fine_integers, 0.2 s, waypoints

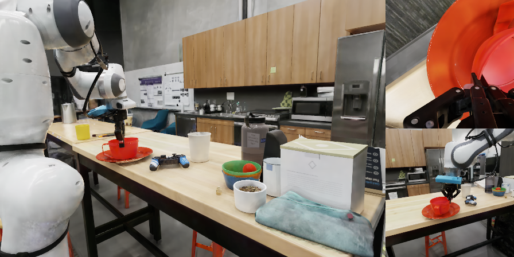R 500 307 80, 9 6 -99, 76 63 11, 3. Camera -180 -476 294, 84 51 -15, 51 -86 -4
49991,30658,8012,13118,27929,1491,319

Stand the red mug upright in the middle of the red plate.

49994,30654,7955,13047,28060,1397,3074
